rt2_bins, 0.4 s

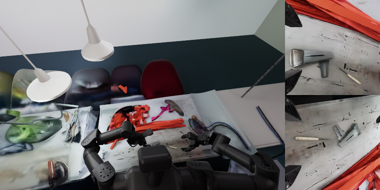R 286 -296 108, 15 57 -81, 97 -24 0, 90. L 314 -3 107, 18 -43 -88, -93 -37 0, 89. Camera -41 45 1209, 62 -2 -78, -4 -100 -1

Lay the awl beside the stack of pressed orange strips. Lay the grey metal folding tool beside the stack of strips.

1 128 128 128 128 128 128 43 128 128 128 128 128 128 44
